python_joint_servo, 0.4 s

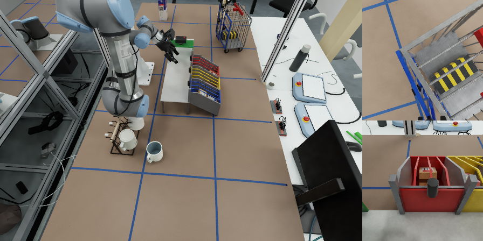R joints 5 -60 127 -111 54 86, 341 -95 227, 64 -1 -77, -1 -100 0, 88. L joints -74 -125 -92 -69 -134 -95, 661 457 318, 0 0 -100, 95 -30 0, 26. Camera 436 -1135 1007, -4 57 -82, 100 7 0
right.servo_j([0.093, -1.039, 2.211, -1.935, 0.934, 1.505])
right.gripper.move(0.088)
left.servo_j([-1.297, -2.182, -1.609, -1.209, -2.331, -1.665])
left.gripper.move(0.026)

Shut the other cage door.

left.servo_j([-1.310, -2.213, -1.558, -1.218, -2.334, -1.673])
left.gripper.move(0.042)
